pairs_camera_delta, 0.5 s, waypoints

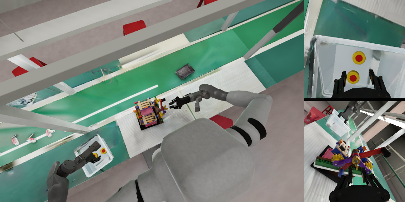R 129 31 905, -94 33 -8, -24 -80 -55, 22. L -362 343 862, 17 8 98, 76 63 -18, 57. Camera 1014, 0 -29 -96

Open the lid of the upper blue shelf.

R: position x=-37 y=-54 z=-19 rotation rx=+16.5 ry=+18.3 rz=-20.8 grip=-3 | L: position x=+0 y=+0 z=+0 rotation rx=+0.0 ry=+0.0 rz=-0.1 grip=+1
